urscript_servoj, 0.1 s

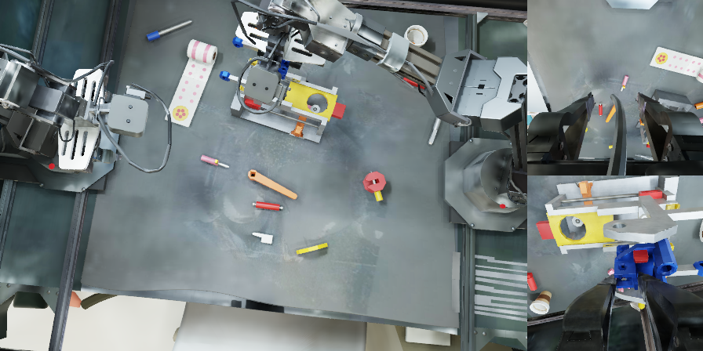R joints -16 34 -49 -5 105 -90, 157 12 216, 8 -5 -100, 28 96 -2, 20. L joints -13 -39 29 3 86 -14, -33 280 253, -1 -24 -97, 100 1 -1, 49. Camera -196 22 919, 19 1 -98, 9 -100 1
servoj([-0.2809, 0.5937, -0.8489, -0.0812, 1.8316, -1.5700]) # right
rq_move(168) # right
servoj([-0.2209, -0.6883, 0.5066, 0.0462, 1.5080, -0.2500]) # left
rq_move(44) # left

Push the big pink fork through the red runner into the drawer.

servoj([-0.2801, 0.6022, -0.8092, -0.0801, 1.8055, -1.5629]) # right
rq_move(255) # right
rq_move(43) # left
